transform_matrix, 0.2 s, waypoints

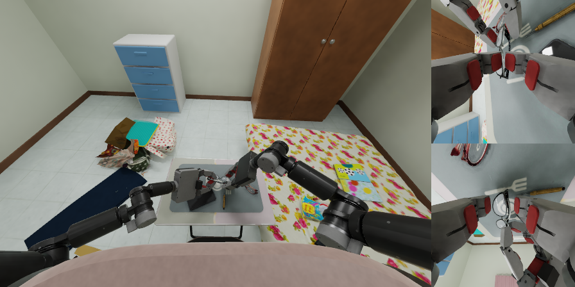R 465 -64 42, 14 40 -90, -95 30 -2, 61. L 470 6 58, 44 -64 -63, -70 19 -69, 10. Base. Camera 78 2 829, 65 -1 -76, -1 -100 0
right matrix: -0.261 -0.955 0.143 0.465 -0.866 0.297 0.401 -0.064 -0.426 -0.019 -0.905 0.042; gripper: 0.061
left matrix: -0.559 -0.703 0.441 0.470 -0.742 0.187 -0.643 0.006 0.370 -0.687 -0.626 0.058; gripper: 0.010
base: 0.000 0.000 0.000

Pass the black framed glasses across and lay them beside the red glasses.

right matrix: -0.261 -0.955 0.144 0.465 -0.867 0.297 0.401 -0.064 -0.425 -0.020 -0.905 0.042; gripper: 0.058
left matrix: -0.559 -0.702 0.441 0.470 -0.743 0.187 -0.643 0.006 0.370 -0.687 -0.626 0.058
base: 0.000 0.000 0.001
